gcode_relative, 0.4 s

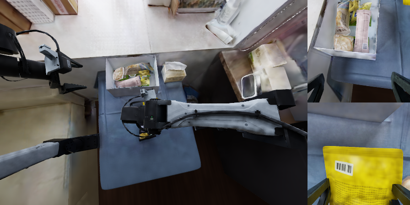R 128 -32 108, 29 -4 -96, 7 -99 7, 77. L 299 254 211, 15 -64 -76, -99 -11 -11, 96. Camera 67 -6 569, 20 -9 -98, -16 -99 6

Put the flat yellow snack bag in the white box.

T1 G91 G1 X0.2 Y0.8 Z1.8 A0.4 B0.0 C-0.1 S75.3
T2 G91 G1 X0.0 Y0.0 Z0.0 A0.0 B0.0 C0.0 S96.7
